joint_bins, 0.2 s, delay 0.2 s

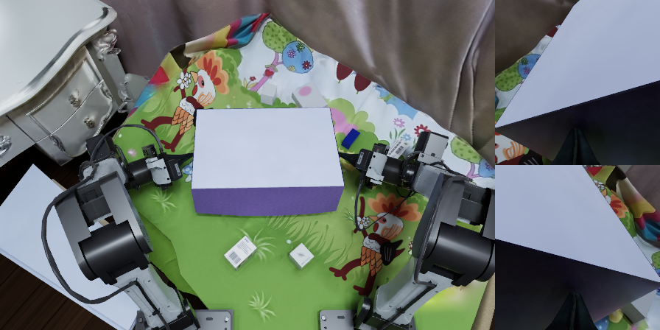R joints -22 106 50 -9 -75 -98, 365 -168 111, 46 85 -24, 80 -28 53, 0. L joints 26 109 59 -30 77 114, 366 192 120, 46 -86 -22, -79 -28 -54, 0. Camera -33 51 928, 42 0 -91, -1 -100 -1

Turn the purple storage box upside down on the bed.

124 131 128 122 128 123 0 131 131 126 126 126 129 0
